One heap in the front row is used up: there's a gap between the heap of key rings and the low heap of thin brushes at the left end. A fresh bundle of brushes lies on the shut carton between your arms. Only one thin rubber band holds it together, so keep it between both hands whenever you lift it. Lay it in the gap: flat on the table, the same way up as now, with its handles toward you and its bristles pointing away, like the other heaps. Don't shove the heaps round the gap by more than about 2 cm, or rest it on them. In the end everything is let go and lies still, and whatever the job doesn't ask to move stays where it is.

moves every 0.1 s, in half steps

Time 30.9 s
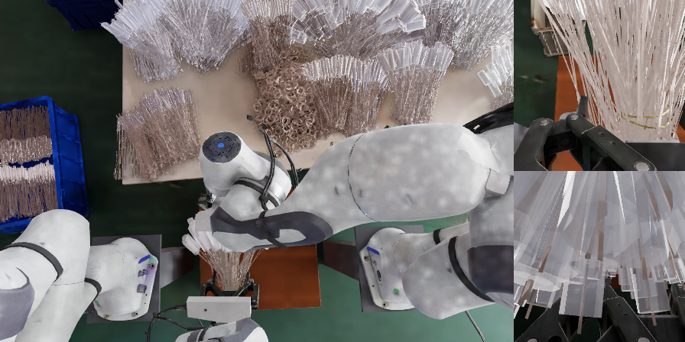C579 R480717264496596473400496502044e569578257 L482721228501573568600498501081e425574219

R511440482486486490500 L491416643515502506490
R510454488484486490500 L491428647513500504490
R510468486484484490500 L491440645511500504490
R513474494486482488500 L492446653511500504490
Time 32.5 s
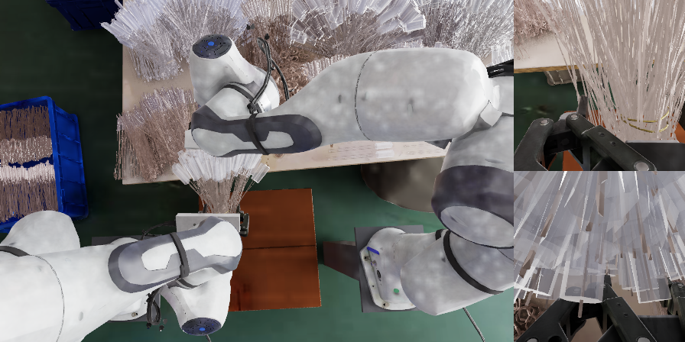C579 R474708306494596474400494503044e568585272 L477714270500573568600499500081e407570226

R520500487484482486500 L503454645514498502490
R523498478484482486500 L506452637516498501490
R521498491482484489500 L506452651514496502490
R522500476482482487500 L508454636514496502490
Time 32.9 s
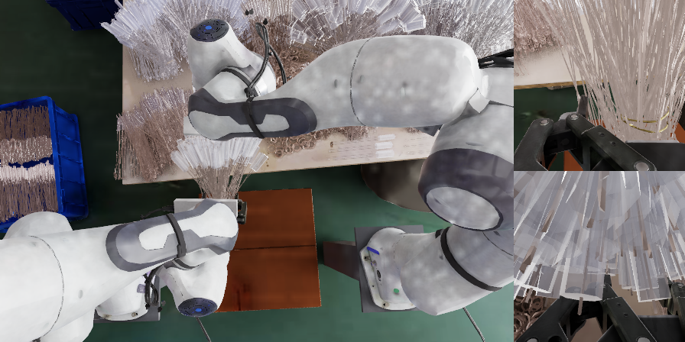C579 R473708314494596474400495502044e567588276 L475714278501574568600499499081e407570228

R523500492484482486500 L508454653517496503490
R525498478484484486500 L510454638517496503490
R525500492484484488500 L510456652517496503490
R529500477484484488500 L514458638517496503490
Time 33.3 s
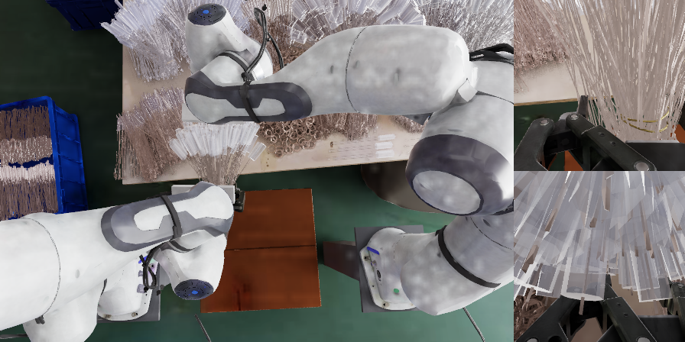C579 R472708322494596474400495502044e566591279 L474714285502574567600498499081e407570229

R529502493484484488500 L515460656517496503490
R531502479484484486500 L517460641517494505490
R530502475484484486500 L516462637517494505490
R529504491484484488500 L514466652517494505490
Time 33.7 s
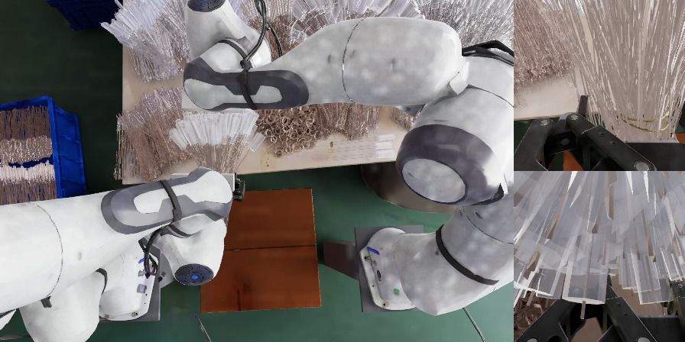C579 R472709328495596473400495502044e565594282 L474714291502574567600498499081e408570231

R531504481486484488500 L515466641519496505490
R529504501486484488500 L514468662519496505490
R528502485486486488500 L514466648517496503490
R527504502486486488500 L512468664517496503490
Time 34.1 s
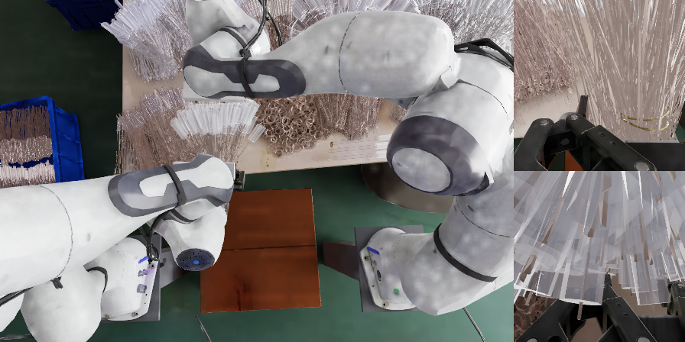C579 R472710334495596473400495501044e564597286 L474714298502574567600499499081e411571234

R526502488484486488500 L512466650517496503490
R525500482484484488500 L511466644519496503490
R525506494484484488500 L511474656519496503490
R526504484486484488500 L511472646519496503490
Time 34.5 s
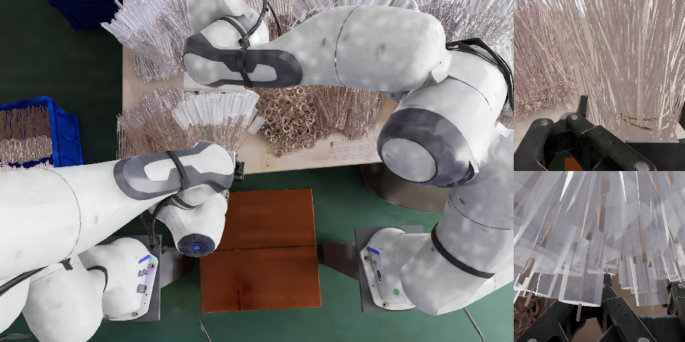C579 R472711341495596473400495501044e562601289 L474715304501574567600499499081e414571237

R525510502486486488500 L510480664519496503490
R523508490486486488500 L510476652519494503490
R522502476486486490500 L510474640518496501490
R523508490486486490500 L508478653518496501490
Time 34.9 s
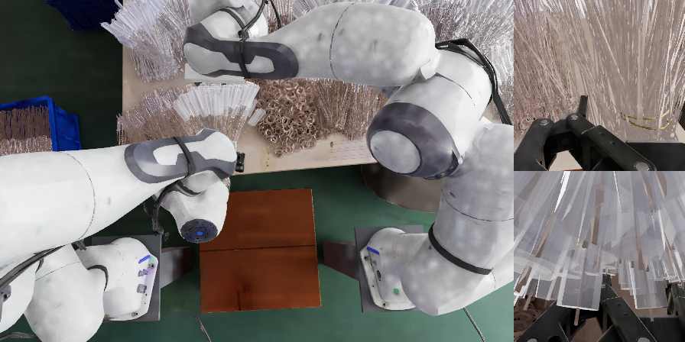C579 R472713346495596473400496501044e561606292 L474717310501574567600500499081e418572240

R523502480486486490500 L509474642518496501490
R523498480486486490500 L509472642518496501490
R522520486486486490500 L508494649518496501490
R521542495486486488500 L507516657518496501490
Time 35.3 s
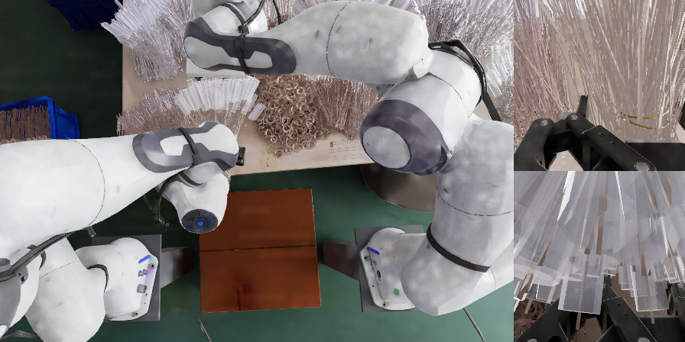C579 R472716351495596473400496501044e560610294 L474719314501574567600499499081e421573244

R520538485486486488500 L506514647518496501490
R519538481486486490500 L505516645519496503490
R520546474486486490500 L506528637519496503490
R522552470486486490500 L505538633519498503490
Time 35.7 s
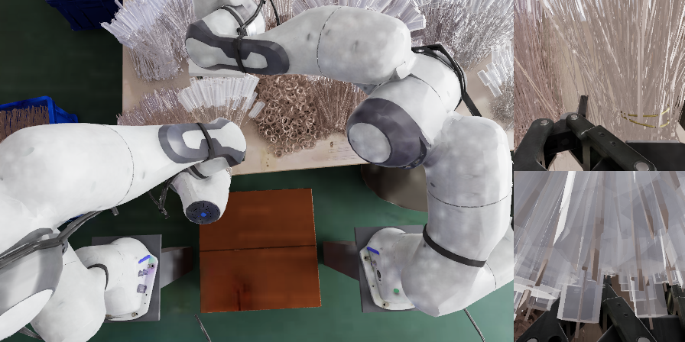C579 R472724355496596473400496501044e558617297 L474726318501575566600499500081e428577250

R522552470489486492500 L505538621519498503490
R518550475489486492500 L504536611517498503490
R517536495495486493500 L504524586512498502490
R517522518499486492500 L506512562511498502490
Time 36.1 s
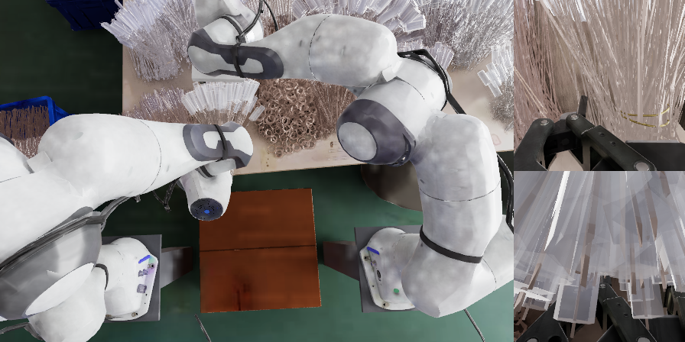C579 R472733356497596472400497500044e556622299 L474734319500576565600500500081e435580255

R517506528503488493500 L506498552508498501490
R518494536505490493500 L508490539508498501490
R514490538503492495500 L508490537508498501514
R510488539502492498500 L508490535506498501507
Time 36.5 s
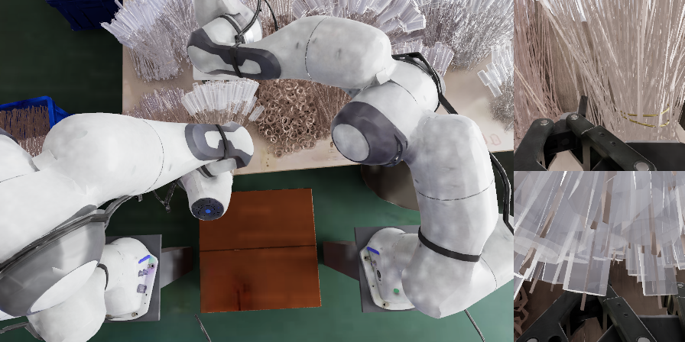C579 R473734360500597474400499498044e554625299 L474735319499576565600500501083e435581255

R509470543500492498500 L508490525506500501507
R507454545500494498500 L508486515506500501500
R507428541500494498500 L511480502508502501500
R505408534500494498500 L511474492508504501500
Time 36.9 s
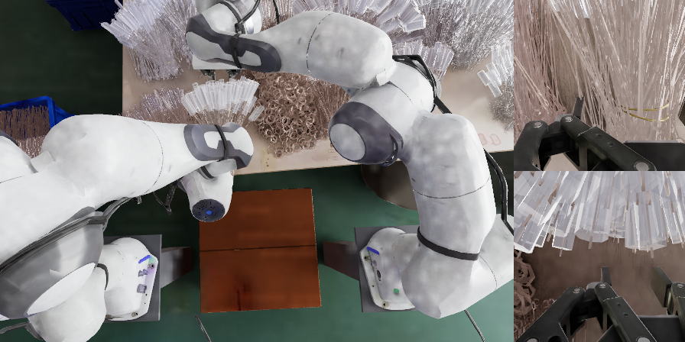C579 R474728365500597474400499498044e554627300 L474734317498576565600500503088e434580254

R504406526500494498500 L510472488509504503500
R509384517500492498500 L515442479508504501500
R516364510500492498500 L520416472508506501500
R525354504498494498500 L524376474509508503500
